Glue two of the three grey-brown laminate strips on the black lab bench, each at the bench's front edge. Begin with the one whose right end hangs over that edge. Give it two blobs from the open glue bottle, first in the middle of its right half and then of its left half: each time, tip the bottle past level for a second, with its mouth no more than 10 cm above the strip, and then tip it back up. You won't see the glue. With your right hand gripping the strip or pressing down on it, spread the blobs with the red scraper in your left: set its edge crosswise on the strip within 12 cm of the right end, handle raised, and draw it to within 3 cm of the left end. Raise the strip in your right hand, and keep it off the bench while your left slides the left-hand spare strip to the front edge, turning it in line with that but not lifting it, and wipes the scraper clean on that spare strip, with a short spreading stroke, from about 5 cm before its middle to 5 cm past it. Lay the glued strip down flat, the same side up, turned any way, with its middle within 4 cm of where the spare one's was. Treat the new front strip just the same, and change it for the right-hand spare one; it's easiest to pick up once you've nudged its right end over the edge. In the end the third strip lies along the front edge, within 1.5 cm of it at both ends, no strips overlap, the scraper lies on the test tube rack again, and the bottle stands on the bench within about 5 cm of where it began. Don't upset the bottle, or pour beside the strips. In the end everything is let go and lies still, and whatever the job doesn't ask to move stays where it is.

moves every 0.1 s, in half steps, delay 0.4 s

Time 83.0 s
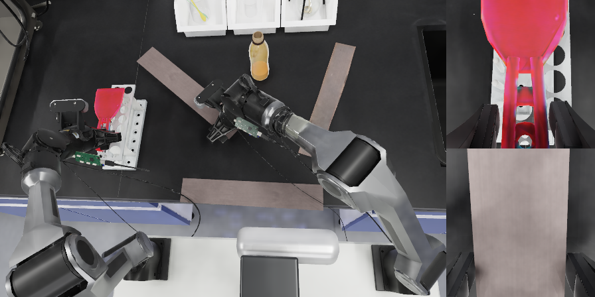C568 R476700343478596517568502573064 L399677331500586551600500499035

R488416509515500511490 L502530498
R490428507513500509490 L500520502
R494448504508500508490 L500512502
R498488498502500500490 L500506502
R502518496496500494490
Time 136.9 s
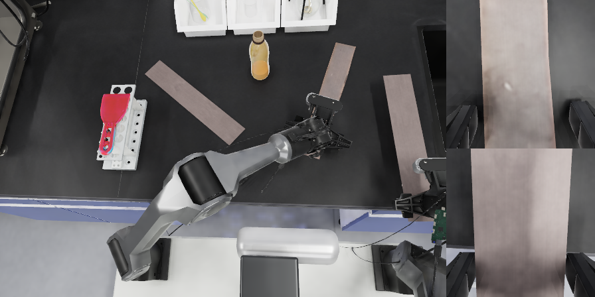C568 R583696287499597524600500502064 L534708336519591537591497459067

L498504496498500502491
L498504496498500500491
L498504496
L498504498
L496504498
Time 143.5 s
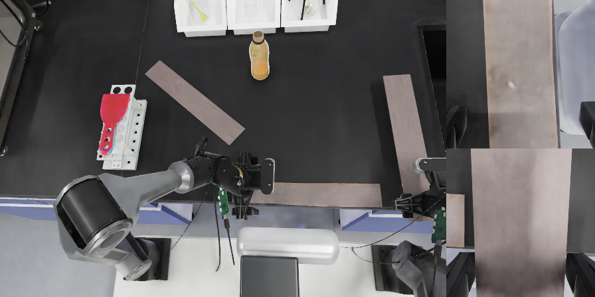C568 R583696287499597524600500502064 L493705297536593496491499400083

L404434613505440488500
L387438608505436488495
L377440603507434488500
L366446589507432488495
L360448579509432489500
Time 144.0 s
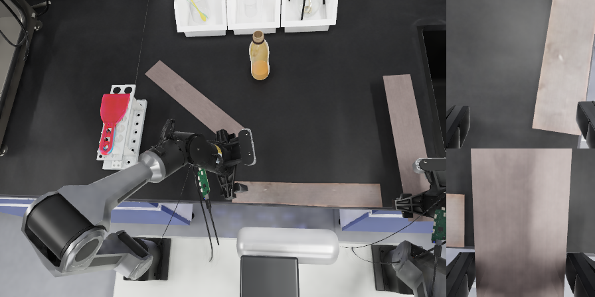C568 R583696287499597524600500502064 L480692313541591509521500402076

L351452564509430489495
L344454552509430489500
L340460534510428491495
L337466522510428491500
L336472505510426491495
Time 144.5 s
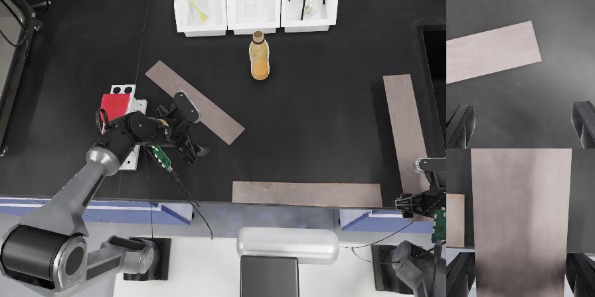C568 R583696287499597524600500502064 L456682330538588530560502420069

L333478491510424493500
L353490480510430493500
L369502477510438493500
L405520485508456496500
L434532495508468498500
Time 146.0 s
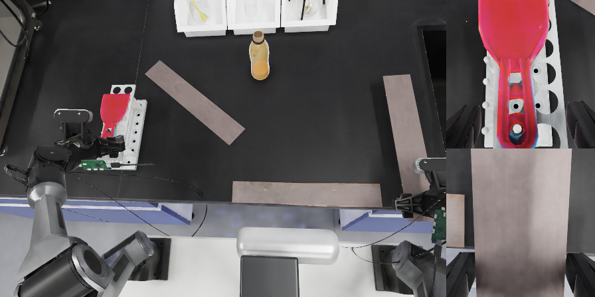C568 R583696287499597524600500502064 L401678328503582558600501492061

L496500502
hold
hold
hold
L500506500500502500488
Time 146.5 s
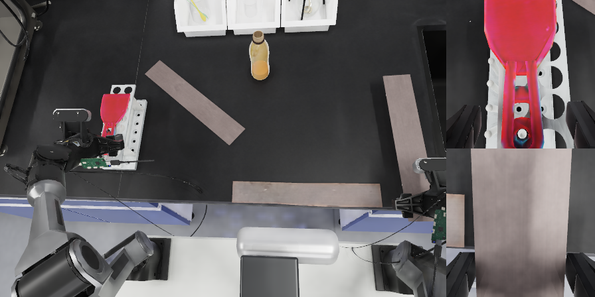C568 R583696287499597524600500502064 L400679330503581558600501495061

L500514500500502500488
L500524500500504500495
L500530500
L502528498
L502522498
L502514498
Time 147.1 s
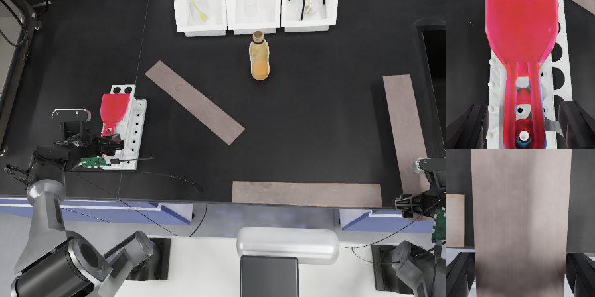C568 R583696287499597524600500502064 L399681330503581559600501494050

L504512496
L506512494496502498460
L506512494496502498460
L506510494496502498464
L506510494496502500465
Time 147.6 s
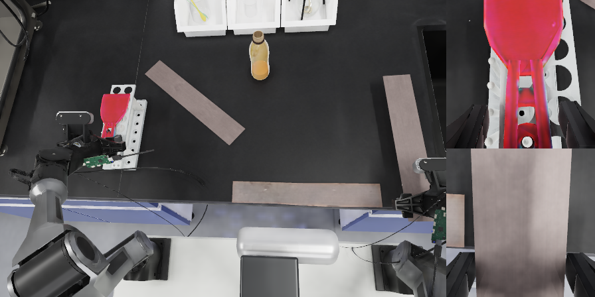C568 R583696287499597524600500502064 L399683331503580560600501494050

L506510494496502500465
L504496494
L502484494498500500490
L508462496500502498490
L514440499504506498490
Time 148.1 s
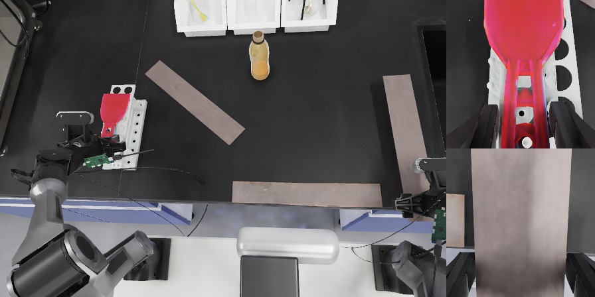C568 R583696287499597524600500502064 L399683331503580560600501494035

L543424514504520500490
L568416529504530500490
L610428534498546500490
L642440537494560500490
L666454525490566503490
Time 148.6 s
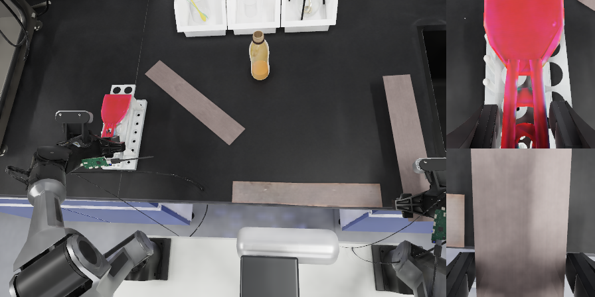C568 R583696287499597524600500502064 L401680330505581558600500492035

L673466515486568503490
L674476497484566507490
L673482483484566509490
L670488465485564513490
L666494453487562515490
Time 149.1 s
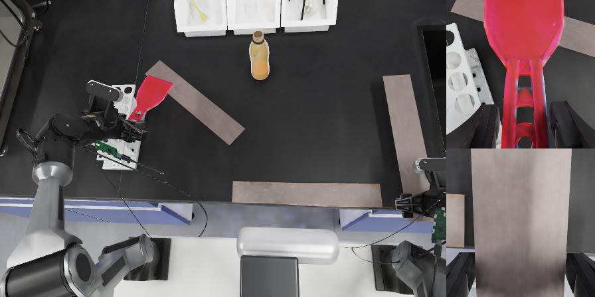C568 R583696287499597524600500502064 L429670336527585545587498451035

L659500438489560517490
L654504426491558518490
L644510412495556520490
L635514403499556520490
L625520393501554522490
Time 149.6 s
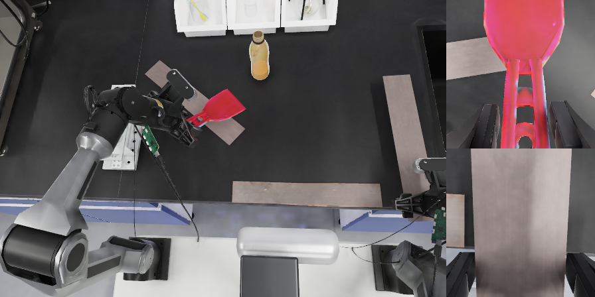C568 R583696287499597524600500502064 L465671329534592518555496416035

L616524388503552520490
L603524397505544518490
L595522409507538514490
L581514440508524508490
L570506462508514502490
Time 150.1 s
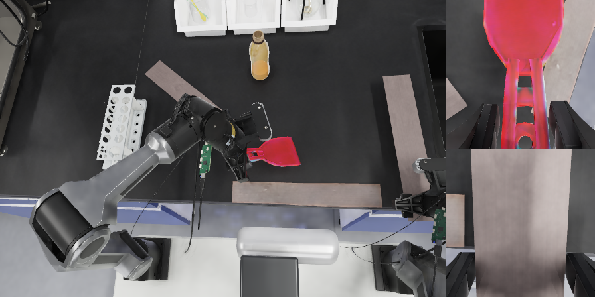C568 R583696287499597524600500502064 L491678310524597501520496402035

L551492485508506498490
L538484498508502496490
L522474505508500494490
L512470505508500494490
L508468506508500494490
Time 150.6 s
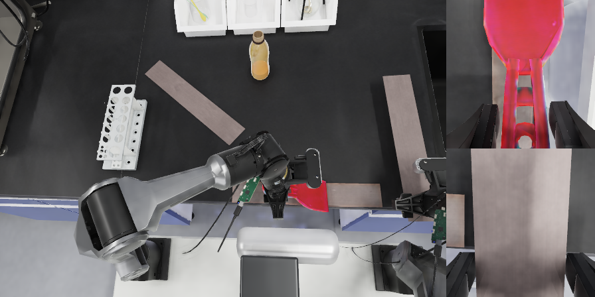C568 R583696287499597524600500502064 L509689294513599496498496400035

L506466504508500494490
L506466504508500494490
L506466504508502494490
L504468504508502494490
L502476502504500496490
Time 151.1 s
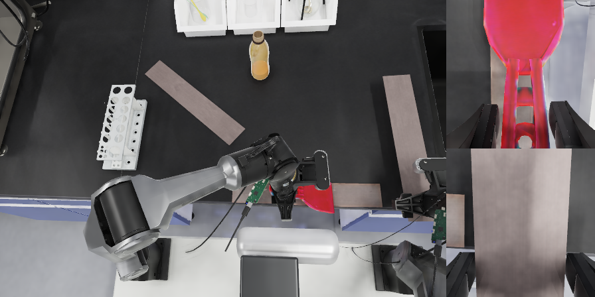C568 R583696287499597524600500502064 L511690294513599496499497400035

L500486500
L498494498
hold
hold
hold
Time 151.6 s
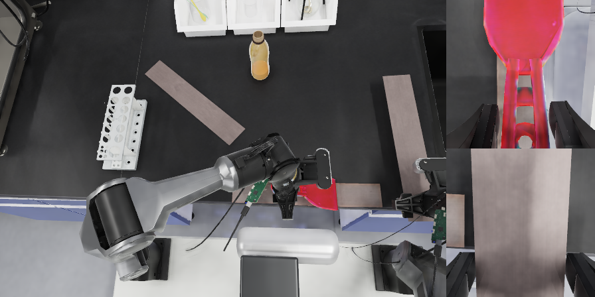C568 R583696287499597524600500502064 L512686295515599500498500400035

hold
L500504500
L502508500500500504490
L504518500500500508490
L504526502501498514490
L500534502501498514490
L494534502501498512490
L488530503500498508490
L486528503
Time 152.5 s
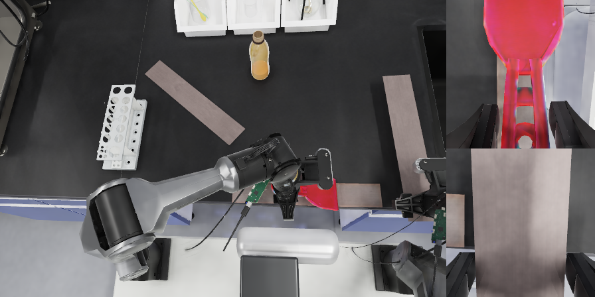C568 R583696287499597524600500502064 L513686295513599500499500400035

L480528501
L476526503
L462524504
L450524503498500508490
L438522505497500510490
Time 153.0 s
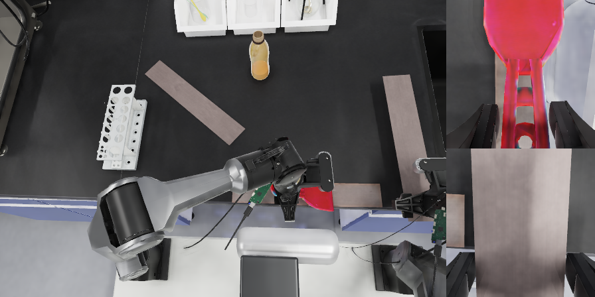C568 R583696287499597524600500502064 L512690295509600501499501400035

L436518505499502510490
L434516507498502508490
L436516507498502508490
L438516507498500508490
L440514507498500508490
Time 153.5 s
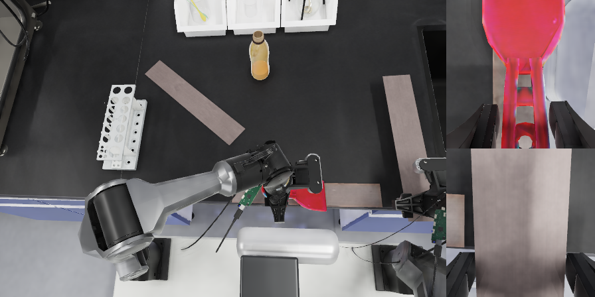C568 R583696287499597524600500502064 L504692295508600501500501400035

L440514507498500508490
L440516507498502508490
L440516505500502508490
L440516505500502508490
L444516505498500506490
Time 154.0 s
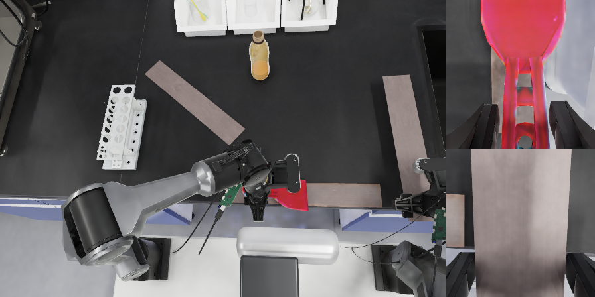C568 R583696287499597524600500502064 L494692295506600501500501400035

L448516507498500506490
L462514504
L476512503498502502490
L486504503498502492490
L490496503497502482490
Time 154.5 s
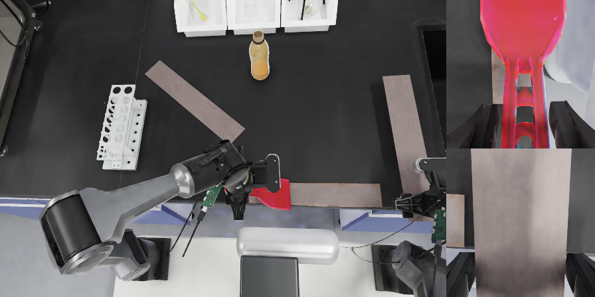C568 R583696287499597524600500502064 L484692296504600501499501400035

L496494500497500478490
L500496498495500480490
L500504498495498488490
L500512498496498496490
L500516498
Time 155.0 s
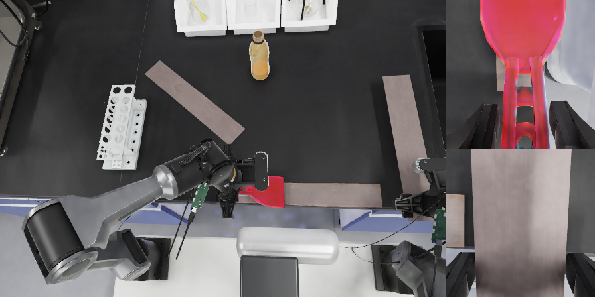C568 R583696287499597524600500502064 L481689297510599502498503400035

L500516500
L500516500
L500516498
L500514498
L500512500
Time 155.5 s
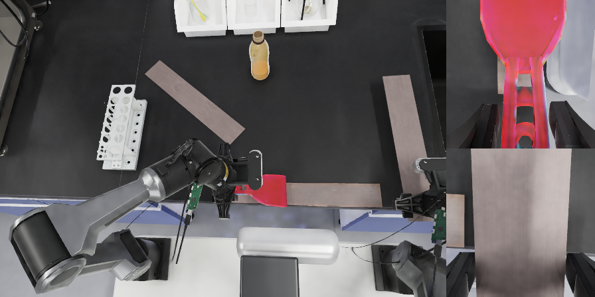C568 R583696287499597524600500502064 L481688297517598502498503400035

L500510500
L500506500
hold
hold
hold
R494500508500498500490 L494492508500496498490
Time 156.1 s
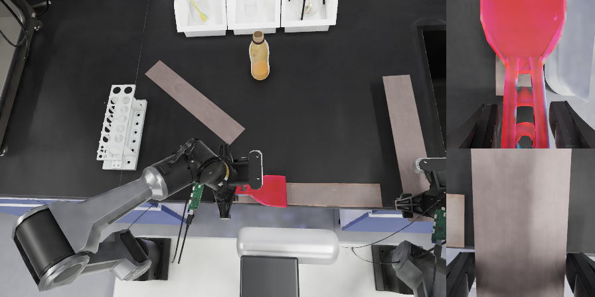C568 R583696287499597524600500502064 L481689296517599501499501400035

R491502518500496500490 L491486516500492496490
R477502549502488500490 L474468535500480494490
R466504576506480498490 L463452552501470490490
R451504607508472498490 L440430573505454484490
R443504627510468497490 L424418588507444480490
R437504639512464497490 L403418593509436478490
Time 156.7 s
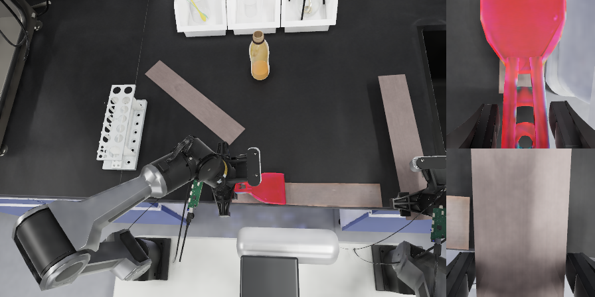C568 R581696289497597523600502505064 L479689299518598501504500400035

R433502644514462497490 L389422592509432478490
R437498631516466499490 L374434583511428479490
R442494621516468499490 L366444575513426479490
R459490588514476499490 L357460563517426481490
R471486564512482499490 L351472556519426483490
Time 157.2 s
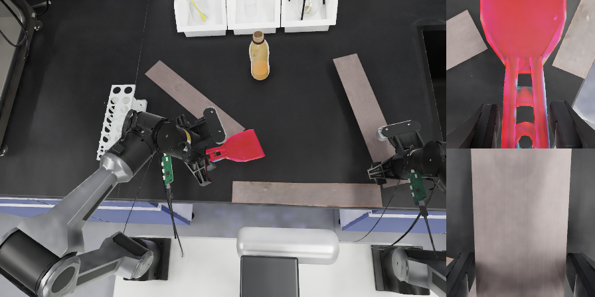C568 R571699311493597523597501525064 L464677315526596513540501408035

R486484535510490499490 L346488542519424487490
R493480518510494499490 L341500532520424491490
R497478512510496499490 L351512518518428493490
R499476510510498501490 L360518509518432495490
R499476510510498501490 L388524504516446497490
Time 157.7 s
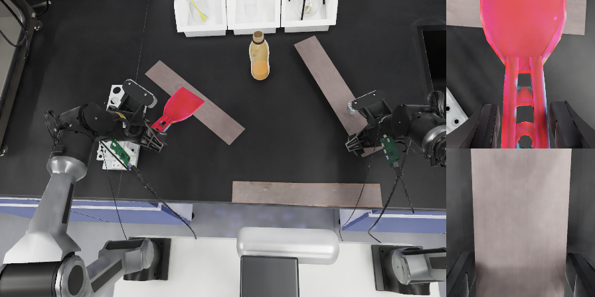C568 R561702330488596525591500542064 L433670329524591534582500443035

R501478510510498499490 L410528503514458499490
R500486508506498500490 L444530505510474499490
R500500504500500498490 L468532508506484500490
R500520500494500496490 L484526509506492502490
R500536496488500497490 L491522511504496502490
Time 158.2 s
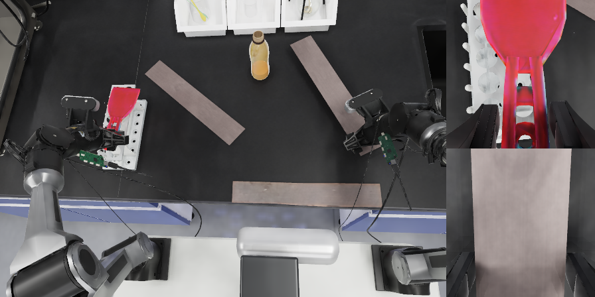C568 R561702330488596525590500543064 L405675330507587549599499487035

R502538496488500497490 L493514510
R502532498492500496490 L495510510
R502520500 L494504508
R502512500 L496502508
R504508500 L496498508
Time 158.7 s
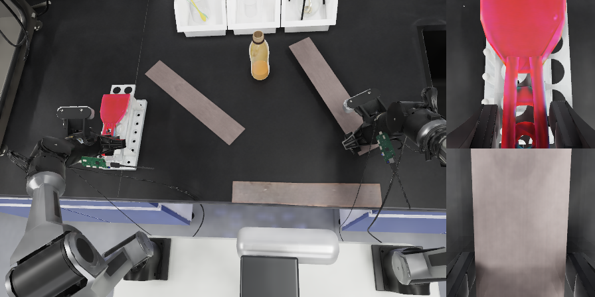C568 R560705331488597521590501544064 L400683329503586551600500494035

R502504498 L496498508
R502504498 L496498506
R504504498 L496498506
R504504498 L496498506
R502504498 L498498504
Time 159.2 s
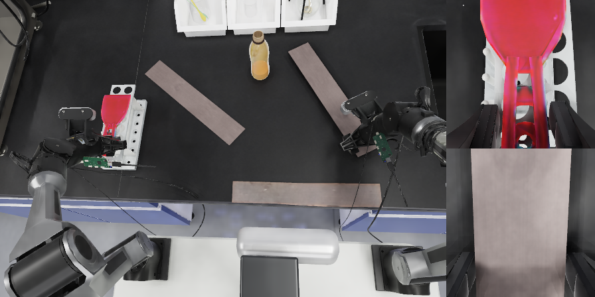C568 R560707331489597520590501544064 L400683329503586551600500494035

R502504498
R502504498
R502504496
R500498498 L500498502502500500521
R500494498 L500498502502500500521
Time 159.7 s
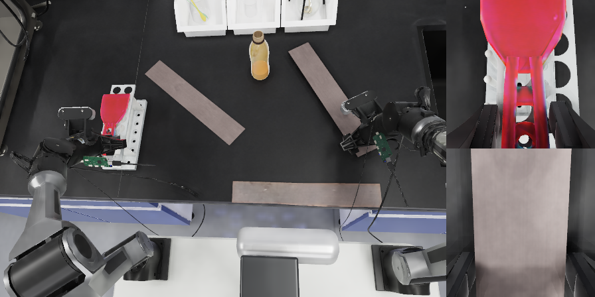C568 R560707331489597521590501544064 L399684330502585552600500495035

R500494498 L500498502500500500518
R500494498
R498496498500500500520 L500494498
R498496496500500502520 L500486498
R498496496498500502516 L502466494
R498496496 L505446488
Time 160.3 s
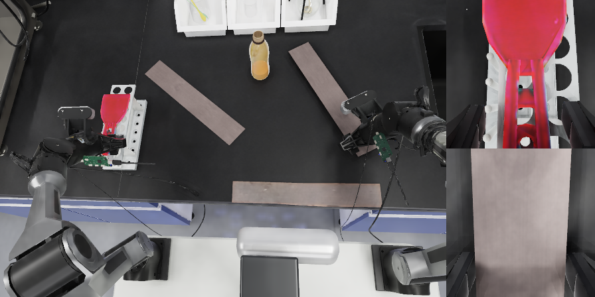C568 R560707331490597521590500544064 L399683331502585553600500496055

R498490496 L510428469
R498482496 L516420453
R499462490 L519426443
R501444486 L519434441
R504430468 L514452453
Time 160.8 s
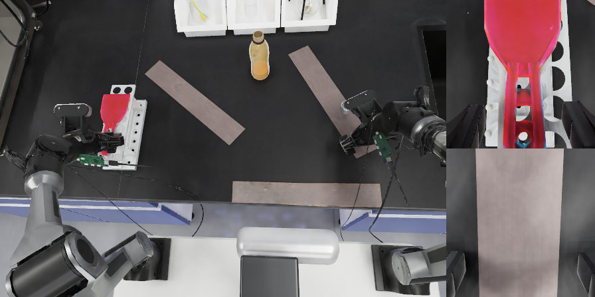C568 R560707331490597521590500544083 L400678330503585552600499496055

R508424454 L510468465
R509430441 L505484482
R511438435 L502492492
R511460445 L498496496
R510478457494502498500 L496496498
